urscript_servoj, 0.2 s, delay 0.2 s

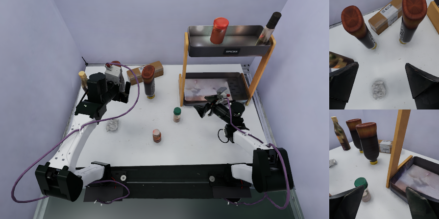R joints 4 71 25 41 -39 2, 342 -167 181, 73 69 -4, 68 -73 -7, 80. L joints -12 66 62 -21 3 10, 363 234 264, 89 -21 -40, -29 -95 -13, 95. Camera -161 19 949, 51 0 -86, 0 -100 0
servoj([0.0757, 1.2417, 0.4416, 0.7166, -0.6810, 0.0275]) # right
rq_move(40) # right
servoj([-0.2127, 1.1567, 1.0764, -0.3591, 0.0544, 0.1703]) # left
rq_move(1) # left

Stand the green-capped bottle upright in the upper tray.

servoj([0.1548, 1.4553, 0.3584, 1.0437, -0.7989, -0.0119]) # right
rq_move(39) # right
